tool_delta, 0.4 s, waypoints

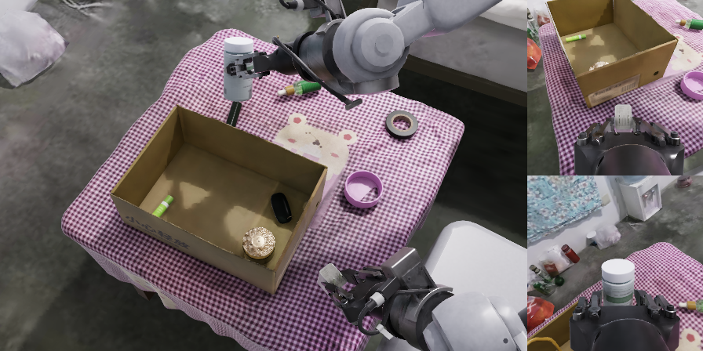R -40 697 630, -60 65 46, 78 36 51, 50. L 107 806 291, -40 77 50, 79 1 62, 26. Camera 869, 0 86 51, 100 0 0

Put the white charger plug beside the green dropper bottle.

R522543524502515480486 L501501499500500500486
